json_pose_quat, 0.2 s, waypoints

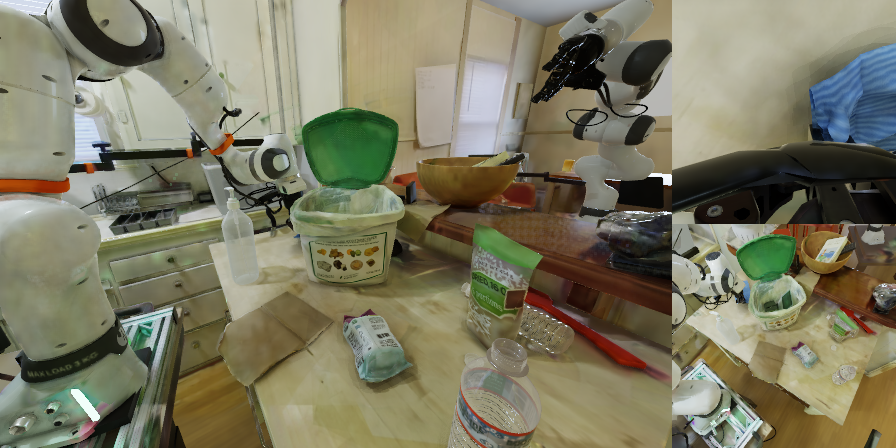R 512 301 47, 17 -5 -98, 70 71 8, 12. Camera 283 -509 381, 38 86 -34, 91 -41 -4
{"arm": {"position": [0.512, 0.301, 0.047], "rotation": [0.087, 0.379, 0.921, 0.009], "gripper": 0.012}}

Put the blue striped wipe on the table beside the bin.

{"arm": {"position": [0.519, 0.292, 0.033], "rotation": [0.091, 0.390, 0.916, 0.009], "gripper": 0.000}}
